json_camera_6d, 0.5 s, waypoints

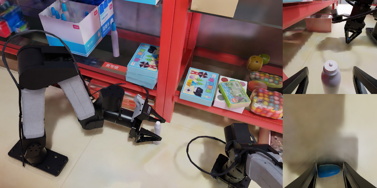R 257 265 735, 4 51 86, 83 46 -31, 41. L 59 114 777, 95 30 0, -23 72 -65, 69. Camera 736, 0 -68 -74
{"right": {"position": [0.257, 0.265, 0.735], "rotation": [0.552, -0.725, 0.411, 0.833, 0.458, -0.312], "gripper": 0.041}, "left": {"position": [0.059, 0.114, 0.777], "rotation": [0.198, -0.622, -0.758, -0.232, 0.721, -0.653], "gripper": 0.069}}

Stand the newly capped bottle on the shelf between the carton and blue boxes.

{"right": {"position": [0.253, 0.245, 0.719], "rotation": [0.649, -0.646, 0.402, 0.761, 0.556, -0.335], "gripper": 0.041}, "left": {"position": [0.059, 0.114, 0.778], "rotation": [0.196, -0.622, -0.758, -0.233, 0.722, -0.652], "gripper": 0.068}}
